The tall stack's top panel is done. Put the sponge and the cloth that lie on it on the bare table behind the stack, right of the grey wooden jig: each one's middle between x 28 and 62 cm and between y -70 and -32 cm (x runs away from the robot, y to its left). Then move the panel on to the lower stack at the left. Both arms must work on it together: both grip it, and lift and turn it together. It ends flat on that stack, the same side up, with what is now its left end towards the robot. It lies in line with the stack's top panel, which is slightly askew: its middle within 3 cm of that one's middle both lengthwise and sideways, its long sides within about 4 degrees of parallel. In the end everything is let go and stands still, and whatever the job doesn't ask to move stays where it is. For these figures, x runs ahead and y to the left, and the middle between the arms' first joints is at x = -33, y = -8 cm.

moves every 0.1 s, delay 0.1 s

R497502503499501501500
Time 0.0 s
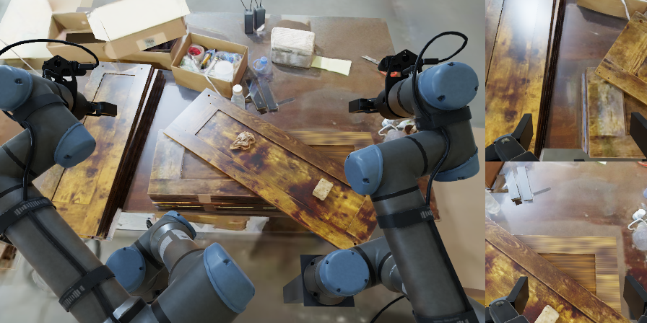C563 R577662371501586550600499500087 L394667373500588548600501499087

R488506511498502503500
R474514523495504505500
R459522534492507508500
R445531542489510509500
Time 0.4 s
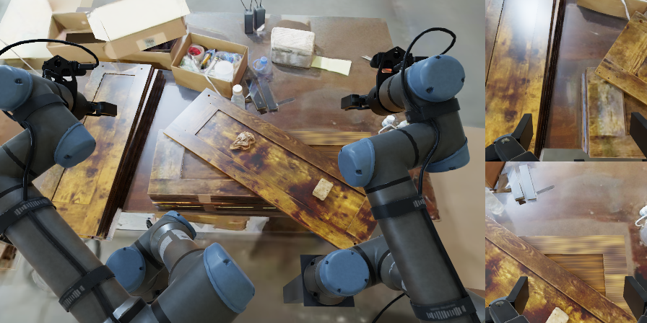C563 R569667377498589545600504495087 L394667373500588548600501499087

R433539545487512510500
R423548545485513509500
R416555541484515508500
R411561535484516506500
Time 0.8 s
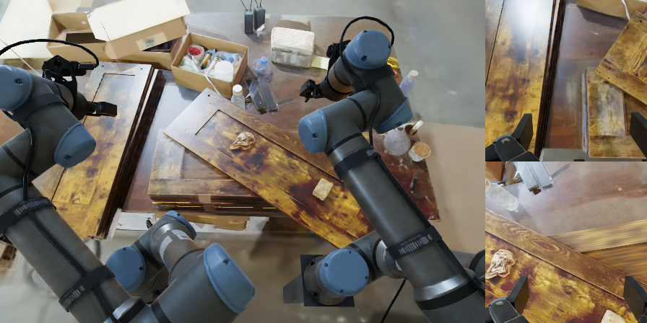C563 R542683392494596529597513477087 L394667373500588548600501499087

R410565527484517504500
R413568519485517502500
R419567511486516500500
R428562504488514499500
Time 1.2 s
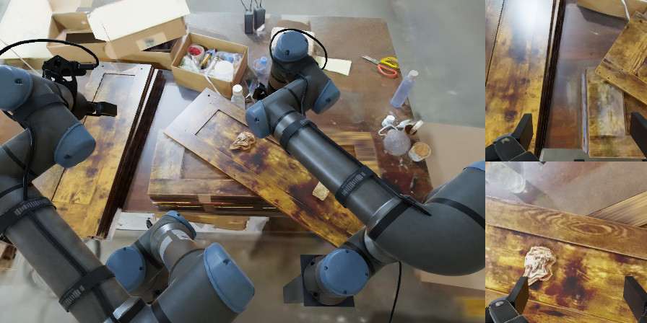C563 R510708398496599511589508455087 L394667373500588548600501499087

R440553499490512498500
R455542497492510498500
R472526497495506498500
R487512499498503499500
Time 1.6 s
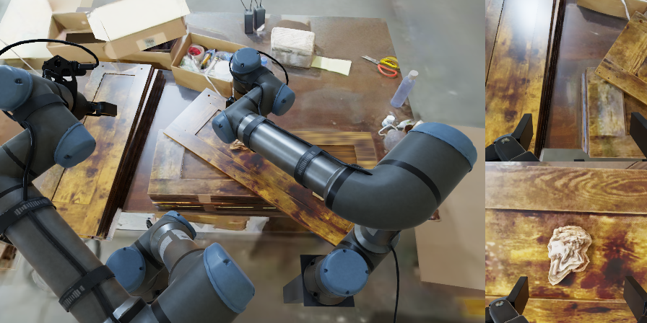C563 R492724397500600500582500443087 L394667373500588548600501499087

R496502500
hold
hold
hold
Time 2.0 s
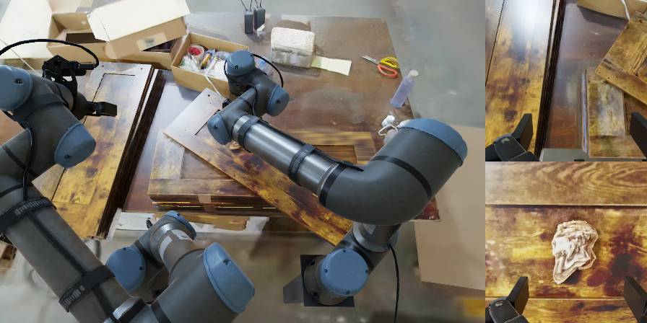C563 R491724397500600500582500443087 L394667373500588548600501499087

R499516501
R500549500500502500500
R503579497
R505573495500503500500
R504539497
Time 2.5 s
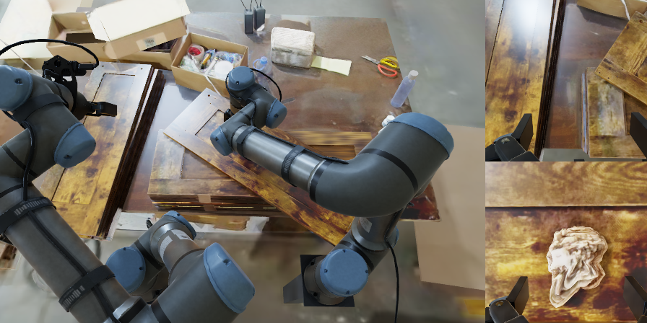C563 R492746396500600500581500441087 L394667373500588548600501499087

R501511499
hold
hold
hold
R500500500500500500460
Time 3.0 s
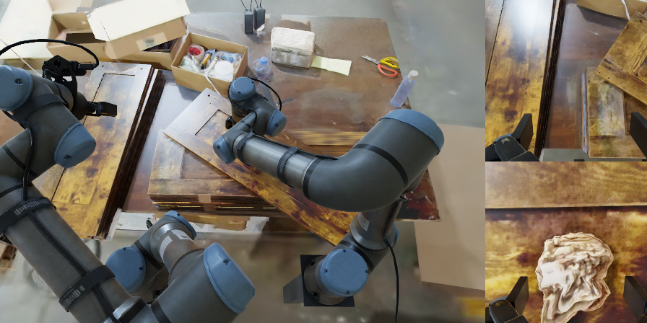C563 R492748396500600500580500440087 L394667373500588548600501499087

R500500500500500500460
R500500500500500500460
R500500500500500500460
R500500500500500500460
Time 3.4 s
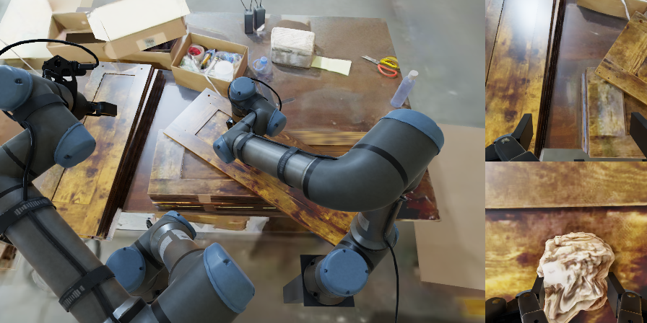C563 R492748396500600500580500440058 L394667373500588548600501499087

R500500500500500500460
R500500500500500500460
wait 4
R501489500
R502478501
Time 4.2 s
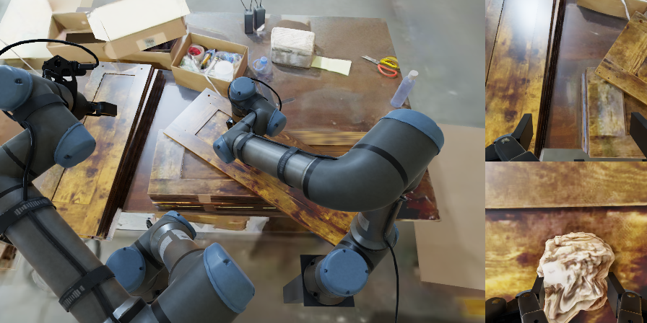C563 R492748396500600500580500440058 L394667373500588548600501499087

R510464506
R517460510
R529460517
R535463521
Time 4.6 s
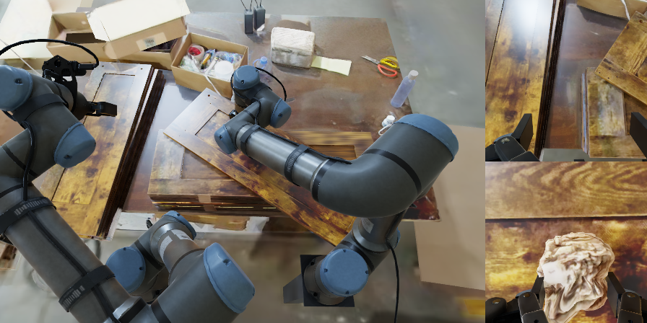C563 R497735399500600500580500440058 L394667373500588548600501499087

R526477516
R511489507
R500498500
hold
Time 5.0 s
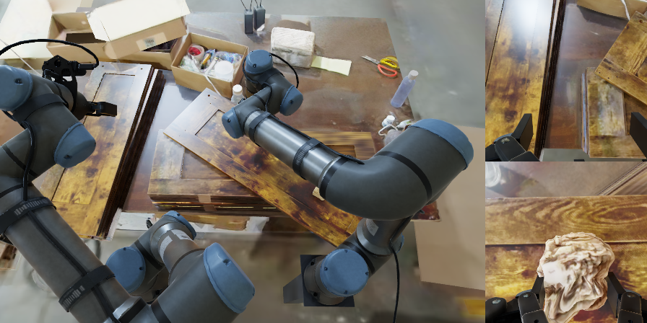C563 R504730403500600500580500440058 L394667373500588548600501499087

hold
R502499502
R508500507500497500490
R517501516500493500490
R527503524499490500490
R535504531499487500490
R544505535500485500490
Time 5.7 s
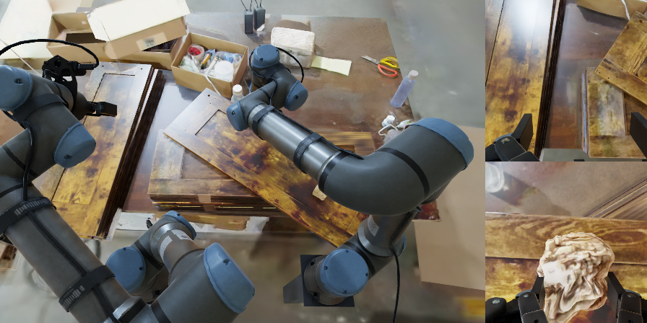C563 R514730413500600500588500452058 L394667373500588548600501499087

R551506537500483500490
R557507538500483500490
R561508537500482500490
R563509534500482500490
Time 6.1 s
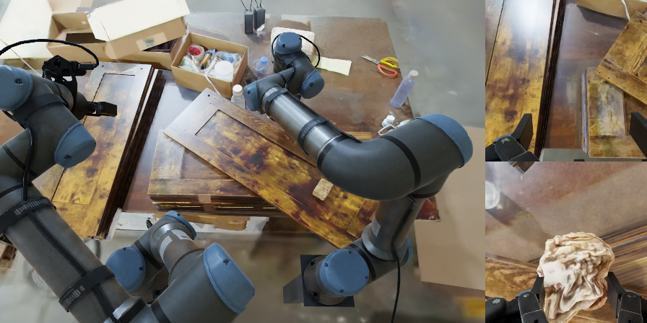C563 R534732427500600500596500472058 L394667373500588548600501499087

R563508531500482500490
R561508527500484500490
R556508522500486500490
R548508517500488500490
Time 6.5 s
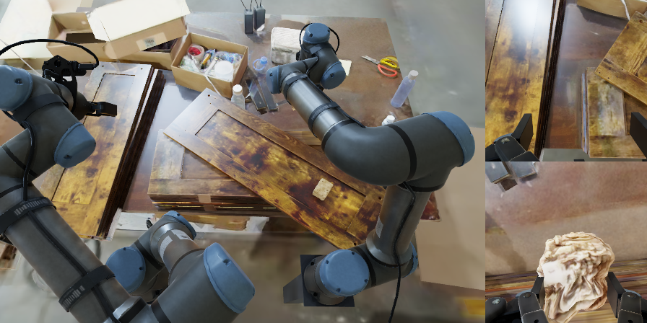C563 R554735437500600500600500492058 L394667373500588548600501499087

R537506512500491500490
R524505507499494500490
R511503503
R503502501
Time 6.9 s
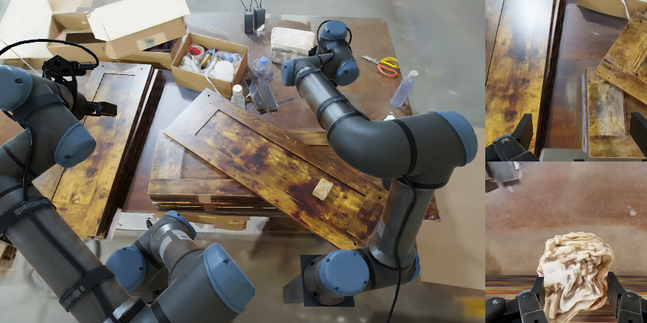C563 R562736440500600500600500499058 L394667373500588548600501499087

hold
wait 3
R500513502
R499547508
R498590511
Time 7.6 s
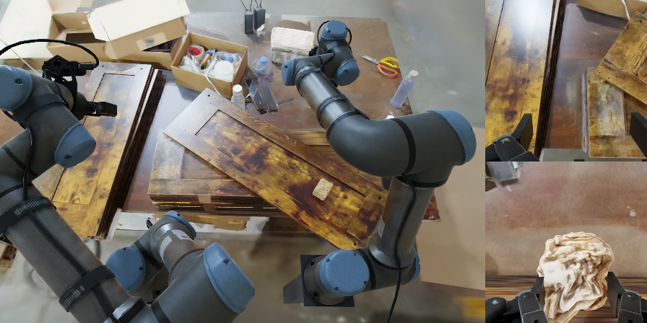C563 R562746442500600500600500499058 L394667373500588548600501499087

R499621507
R500628498
R501613490
R501577488
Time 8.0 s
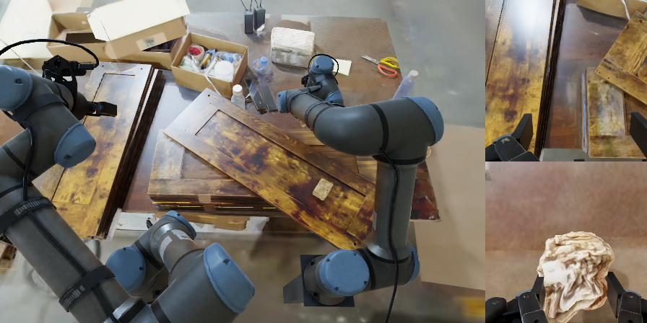C563 R562788441500600500600500499058 L394667373500588548600501499087

R501536493
R500509498
hold
hold
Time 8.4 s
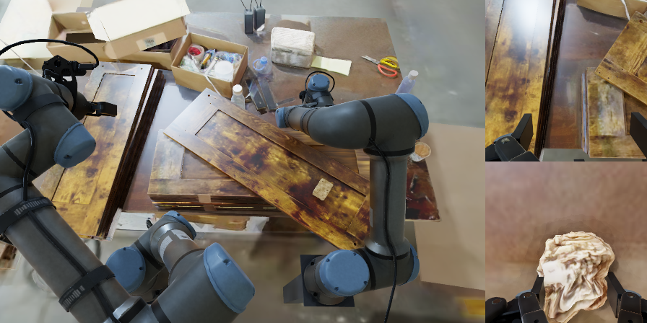C563 R562794440500600500600500499058 L394667373500588548600501499087

hold
R500501500
hold
R500503500
R500503500
R500504500
R500502500
R500502500
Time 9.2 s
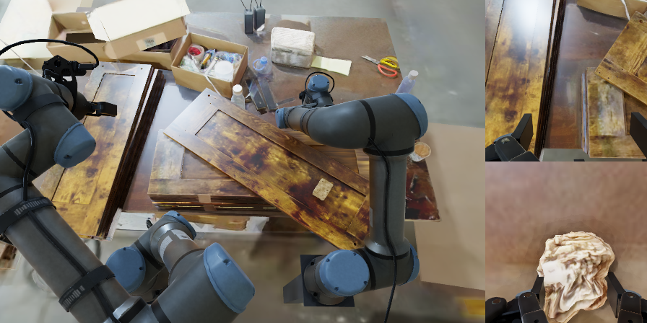C563 R562795440500600499600500499058 L394667373500588548600501499087

R500502500
R500503500
R500504500
R500504500
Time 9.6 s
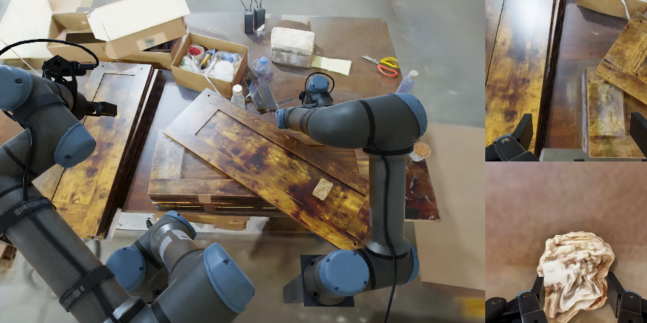C563 R562796440500600500600500499058 L394667373500588548600501499087

R500503500
R500500500
R500500500
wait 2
R500500500500500500516
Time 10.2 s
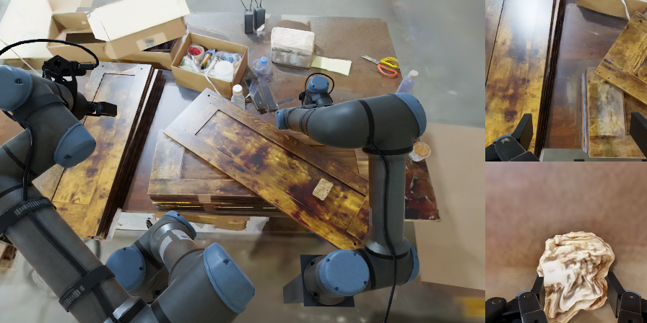C563 R562796440500600500600500499058 L394667373500588548600501499087

R500500500500500499516
R500490500500500499530
R500480500500500500525
R500461501501500501513
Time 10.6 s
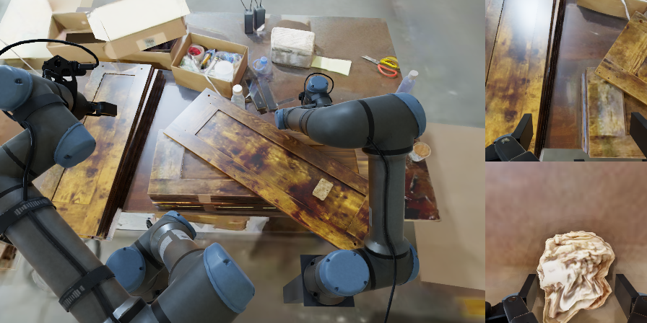C563 R562793440500600499600500499086 L394667373500588548600501499087

R500450501
R500441501
R500442501
R500442501
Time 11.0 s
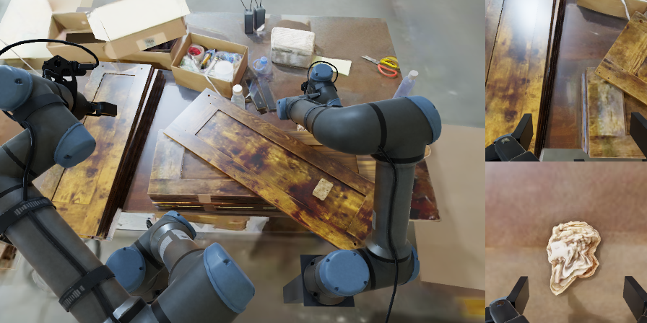C563 R562775440500600500600500499087 L394667373500588548600501499087

R500442501
R500441501
R500441501
R500442500
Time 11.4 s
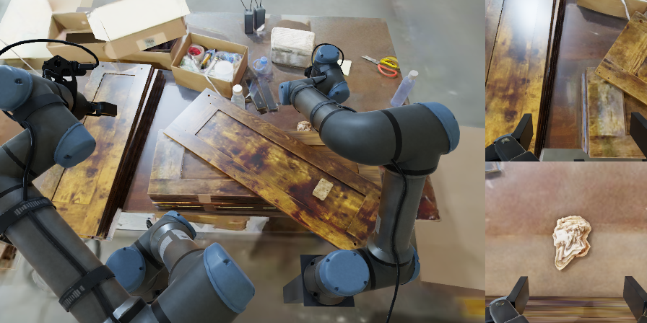C563 R562754440500600500600500499087 L394667373500588548600501499087

R500442500
R500448488
R499453476
R498472478
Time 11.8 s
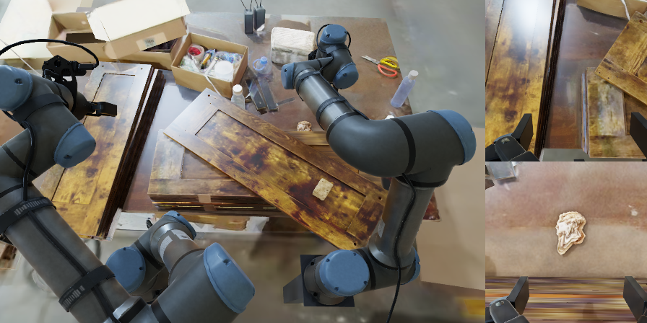C563 R562734435500600500600500499087 L394667373500588548600501499087

R499487491
R500500500
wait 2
R498498496500501500500
R494490483500504500500
R488480465500508500500
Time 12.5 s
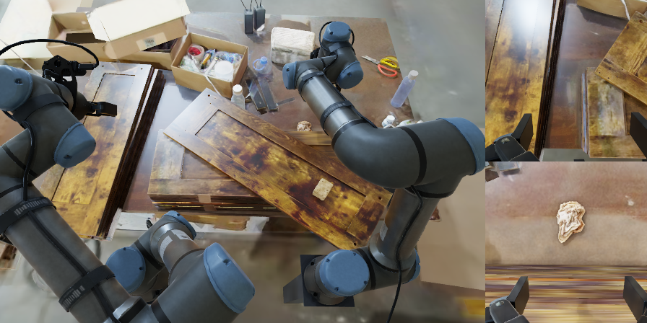C563 R562732432500600500600500497087 L394667373500588548600501499087

R484471446500512500500
R482468430500516500500
R483469417500519500500
R486474407500521500500
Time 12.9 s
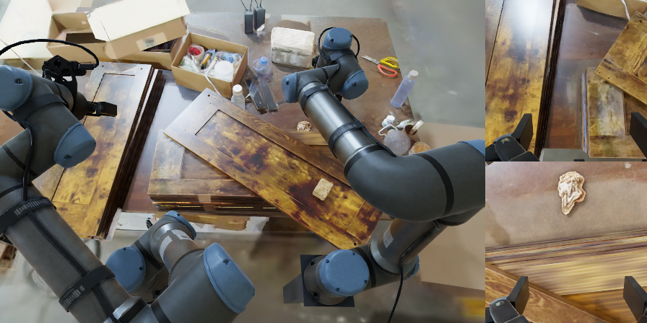C563 R556720404500600500597500476087 L394667373500588548600501499087

R490482402500521500500
R495492402500521500500
R500501406500521500500
R505510414500520500500
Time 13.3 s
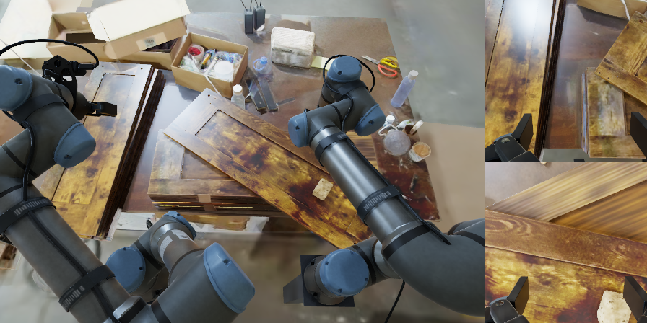C563 R556718370500600500587500451087 L394667373500588548600501499087

R507515425500518500500
R508518440500515500500
R506517455500512500500
R504512473500507500500
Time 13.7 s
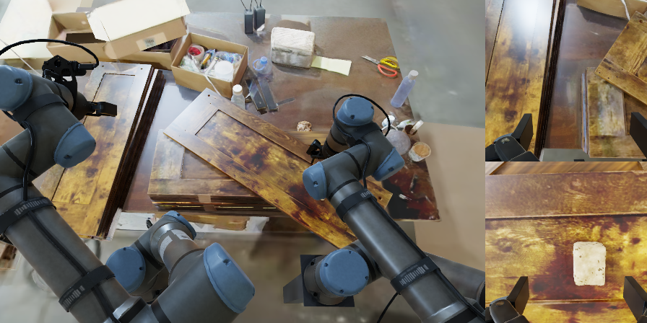C563 R559724349500600500577500436087 L394667373500588548600501499087

R502505488500503500500
R501501497
hold
hold
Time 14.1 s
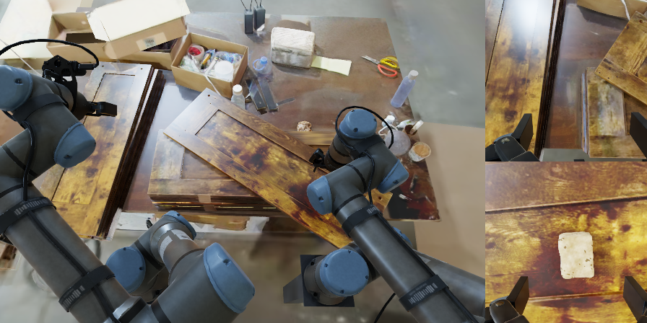C563 R560724347500600500576500435087 L394667373500588548600501499087

hold
R500507501
R500524503501498500500
R500544503500495500500
R502556500500493499500
R504554497500494499500
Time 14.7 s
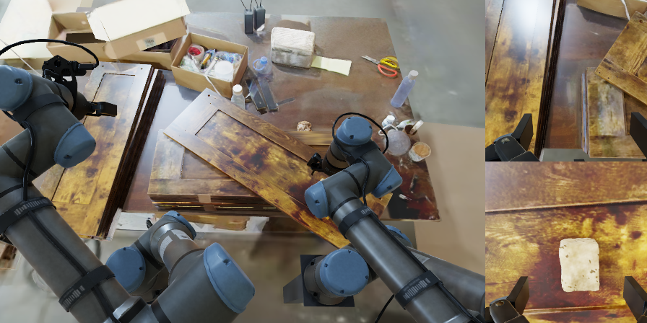C563 R560737348500600500579500439087 L394667373500588548600501499087

R504538496500496500500
R502518498
R501504499
R500501500
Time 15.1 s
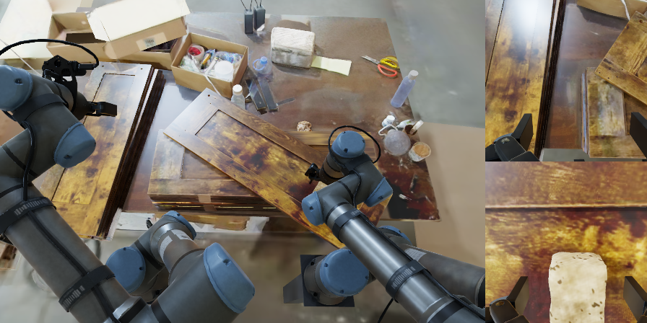C563 R561747347500600500581500441087 L394667373500588548600501499087

hold
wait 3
R500500500500500500460
R500500500500500500460
R500500500500500500460
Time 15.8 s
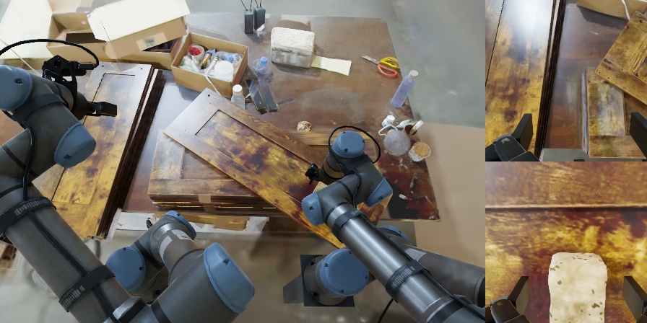C563 R561747347500600500581500441062 L394667373500588548600501499087

R500500500500500500460
R500500500500500500460
R500500500500500500460
R500500500500500500463
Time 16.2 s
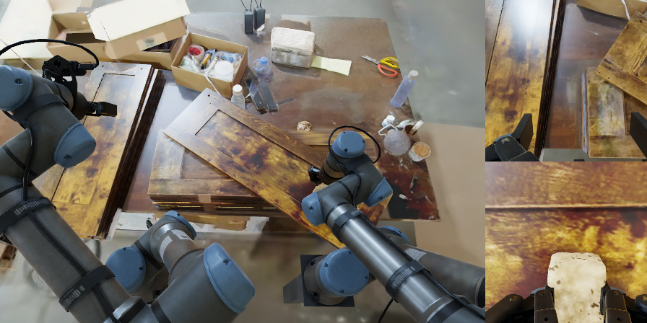C563 R561747347500600500581500441037 L394667373500588548600501499087

R500500500500500500463
R500500500500500500463
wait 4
R500489501
R501478502
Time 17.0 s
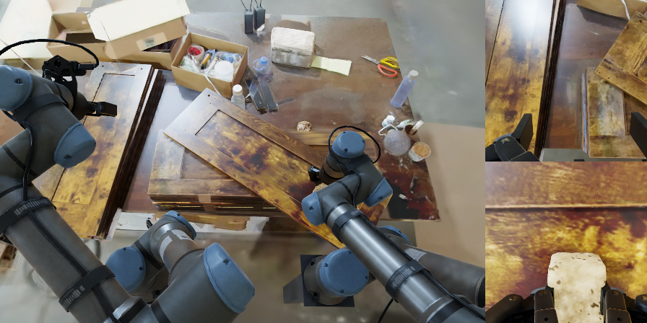C563 R561746347500600499581500441037 L394667373500588548600501499087

R504464511
R507460518
R511460531
R514465538
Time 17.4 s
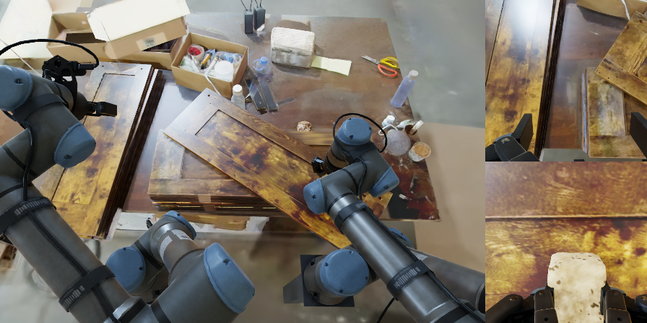C563 R563731355500600500581500441037 L394667373500588548600501499087

R511479528
R505491512
hold
hold
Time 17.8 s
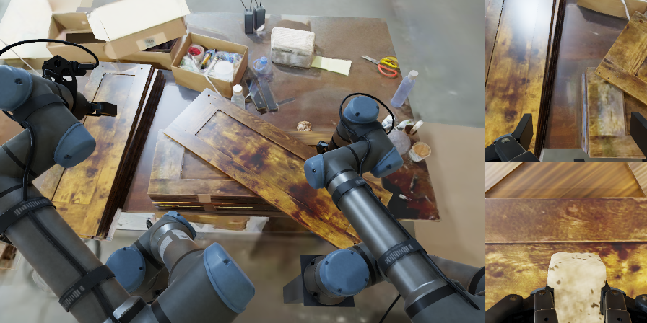C563 R565727361500600500580500441037 L394667373500588548600501499087

R500498506500501500490
R501492521500507500490
R503485544500514500490
R507481568500522500490
R513483587500527500490
R521490601500532500490
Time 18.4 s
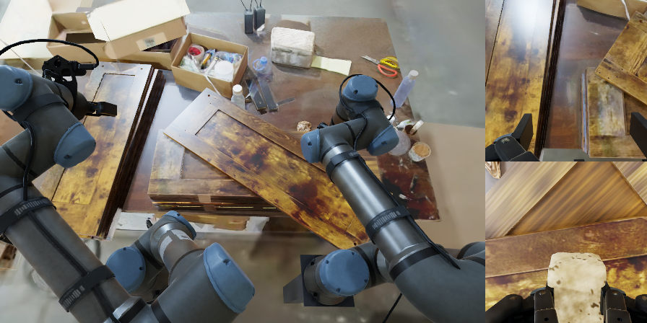C563 R566722381500600500565500424037 L394667373500588548600501499087

R531501608500534500490
R540513610500535500490
R547523604500533500490
R550531592500531500490
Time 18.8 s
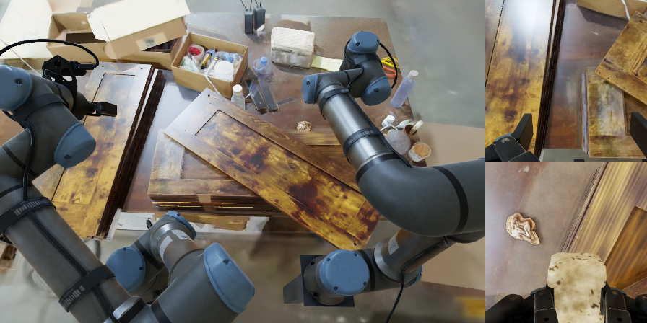C563 R578725421500600500527500404037 L394667373500588548600501499087

R549534576500526500490
R541531556500521499490
R527521535500513499490
R513510515500506500490
